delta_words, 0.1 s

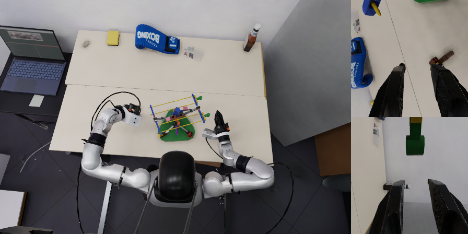R 203 859 318, -17 4 99, -1 -100 4, 26. L -173 881 346, 44 77 46, -33 62 -72, 28. Camera 1079, 1 94 33, 100 -1 0

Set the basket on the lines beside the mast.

R tipaway 0 open 1 L left 10 down 30 near 6 tipaway 6 cw 5 tipleft 4
